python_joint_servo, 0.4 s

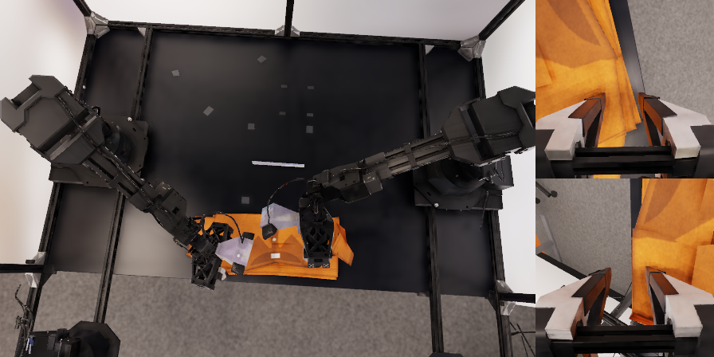R joints 18 18 12 41 63 -3, -248 -99 106, -58 -13 -81, 81 -1 -58, 32. L joints -39 16 28 -6 20 -24, -282 113 35, -30 -32 -90, -95 20 25, 32. Camera -283 21 928, 26 1 -97, 6 -100 1
right.servo_j([0.313, 0.320, 0.205, 0.717, 1.099, -0.061])
right.gripper.move(0.032)
left.servo_j([-0.675, 0.285, 0.490, -0.110, 0.343, -0.422])
left.gripper.move(0.032)

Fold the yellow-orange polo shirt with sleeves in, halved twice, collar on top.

right.gripper.move(0.033)
left.servo_j([-0.678, 0.278, 0.477, -0.082, 0.384, -0.455])
left.gripper.move(0.033)
